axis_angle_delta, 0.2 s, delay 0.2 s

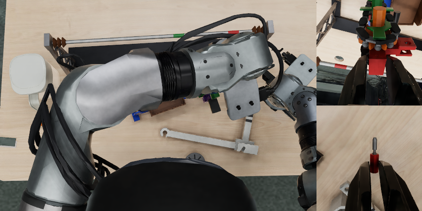R 279 -239 47, 17 -23 -96, -70 -71 4, 9. L 296 -74 231, 25 9 -96, -34 94 0, 20. Camera 109 20 821, 18 0 -98, 2 -100 0

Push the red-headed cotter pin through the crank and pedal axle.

right position: -0.7 -3.1 1.9; rotation: -0.81 -0.49 0.31 18.8; gripper: 0.0
left position: 0.1 0.2 -0.1; rotation: 0.48 0.28 -0.83 0.5; gripper: 0.0
